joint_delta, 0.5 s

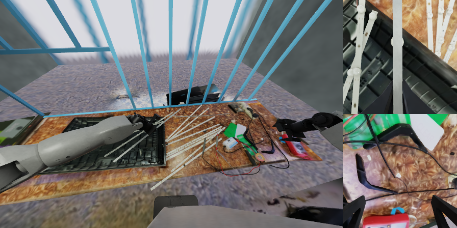R joints 31 -72 -27 94 12 1 71, 458 -644 165, 25 6 -97, 97 -8 25, 88. L joints 62 61 -86 -110 77 51 -8, 539 172 103, 29 -31 -91, -72 -69 1, 11. Torso joints -56. Base. Head 0 49. Camera 160 61 706, 66 -2 -75, -3 -100 1

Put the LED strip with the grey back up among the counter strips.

R500500500500500500500501 L544499451497527489487489 B500500500
